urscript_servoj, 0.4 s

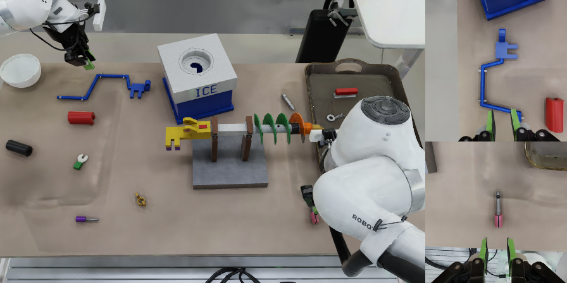R joints 12 -38 14 -162 11 121 14, 270 -271 89, -8 -1 -100, 7 -100 0, 28. L joints -17 25 15 -92 -23 117 93, 676 315 118, 3 -24 -97, -100 -9 -1, 22. Camera -13 -7 858, 51 -2 -86, -1 -100 2
servoj([0.2102, -0.6624, 0.2495, -2.8356, 0.1994, 2.1091, 0.2442]) # right
rq_move(171) # right
servoj([-0.2919, 0.4287, 0.2651, -1.6114, -0.3961, 2.0397, 1.6221]) # left
rq_move(189) # left

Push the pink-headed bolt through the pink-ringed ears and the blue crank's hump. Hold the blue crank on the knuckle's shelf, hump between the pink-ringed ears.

servoj([0.2102, -0.6620, 0.2493, -2.8352, 0.1994, 2.1096, 0.2432]) # right
servoj([-0.2051, 0.6567, 0.2172, -1.3267, -0.4278, 1.9357, 1.7554]) # left
rq_move(187) # left
